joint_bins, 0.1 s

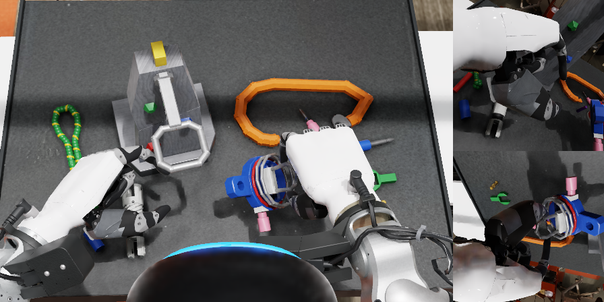R joints -22 -52 42 -42 -47 49 29, 305 -85 130, 24 27 -93, 94 18 29, 35, tips 5 75 184, -5 127 180, -14 82 116, -32 84 115, -51 89 116. L joints 2 30 1 -8 9 -13 -26, 286 68 132, 13 -90 -41, -97 -3 -25, 37, tips -3 -71 184, -12 -126 180, -21 -81 116, -38 -83 114, -56 -87 113. Camera 2 17 861, 42 -3 -91, -1 -100 3

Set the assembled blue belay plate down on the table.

129 116 126 130 130 115 125 0 128 128 128 128 128 128 128 128 128 128 128 128 128 128 128 128 128 128 128 128 128 128 117 128 128 128 128 128 128 128 128 128 128 128 128 128 128 128
